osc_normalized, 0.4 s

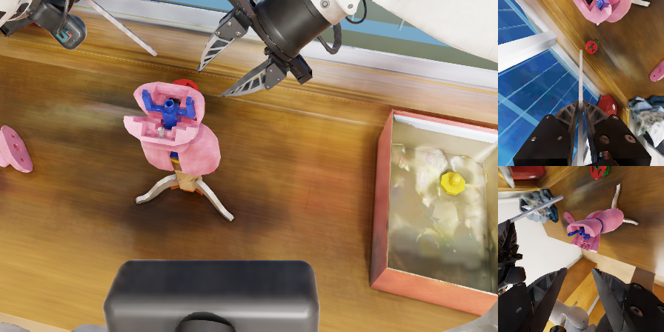R 389 26 392, -20 75 -63, -34 -65 -68, 45. L 512 223 421, 70 -5 -71, -43 76 -48, 7. Camera 0 -25 854, 49 2 -87, 2 -100 -1

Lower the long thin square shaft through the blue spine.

[0.000, 0.000, 0.000, 0.000, 0.000, 0.000, -0.12, -0.050, -0.095, 0.065, 0.110, -0.020, -0.133, 1.00]
